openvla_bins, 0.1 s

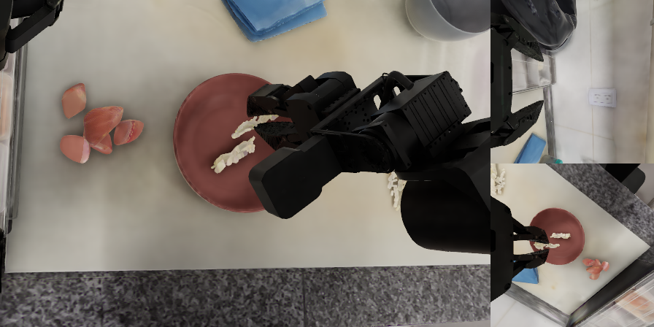R 17 -54 698, -49 -7 87, -46 -83 -33, 15. L -237 -237 532, -3 -88 47, 93 14 33, 95. Camera 716, 34 -18 -92

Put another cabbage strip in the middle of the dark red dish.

127 128 137 128 128 128 0 128 128 128 128 128 128 255
